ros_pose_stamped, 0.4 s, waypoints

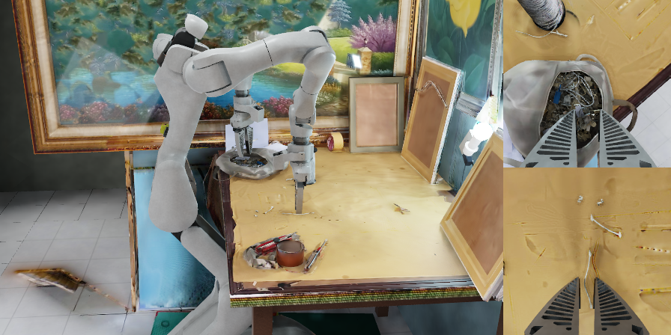R 196 37 26, 0 -1 -100, 9 100 -1, 25. L 51 443 102, 4 3 -100, -72 -69 -5, 39. Base. Camera -171 -1703 823, 11 93 -34, 99 -12 0
right_pose: {position: {x: 0.1962, y: 0.0374, z: 0.0258}, orientation: {x: 0.045, y: 0.999, z: -0.003, w: 0.000}}
right_gripper: {position: 0.0245}
left_pose: {position: {x: 0.0510, y: 0.4432, z: 0.1025}, orientation: {x: -0.920, y: 0.392, z: -0.010, w: 0.022}}
left_gripper: {position: 0.0386}
base: {forward: 0.0000, left: 0.0000, turn_left: 0.000}

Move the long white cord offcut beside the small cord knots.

right_pose: {position: {x: 0.1973, y: 0.0389, z: 0.0234}, orientation: {x: 0.042, y: 0.999, z: 0.000, w: 0.001}}
right_gripper: {position: 0.0257}
left_gripper: {position: 0.0394}
base: {forward: -0.0001, left: 0.0000, turn_left: 0.000}
